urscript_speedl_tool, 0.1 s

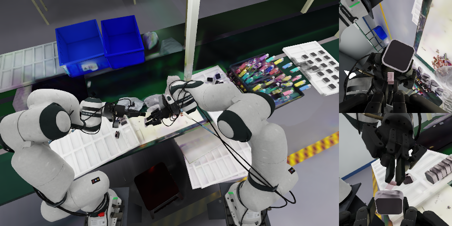R -158 978 526, -89 37 -28, -11 43 90, 47. L -177 936 555, 97 25 -2, -17 73 66, 13. Camera 1147, -2 86 51, 100 2 0

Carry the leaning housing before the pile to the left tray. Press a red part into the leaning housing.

speedl(in_tool([0.000, 0.000, 0.000, 0.00, 0.00, 0.00]), a=5) # right
rq_move(233) # right
speedl(in_tool([0.009, 0.002, 0.003, 0.00, 0.00, 0.00]), a=5) # left
rq_move(255) # left
